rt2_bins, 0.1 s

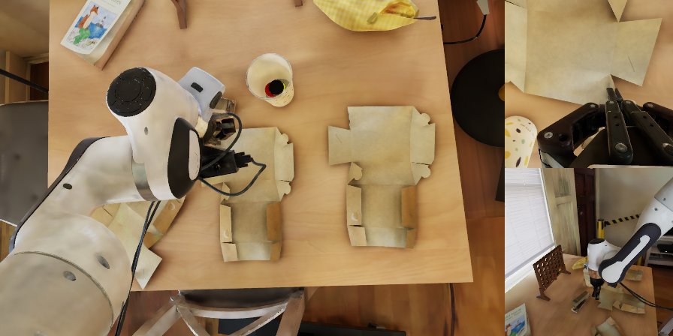R 617 81 41, 0 1 -100, -19 98 1, 3. Camera 459 -200 848, 12 24 -96, 2 -97 -24

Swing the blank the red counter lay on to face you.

0 128 128 128 128 128 128 254
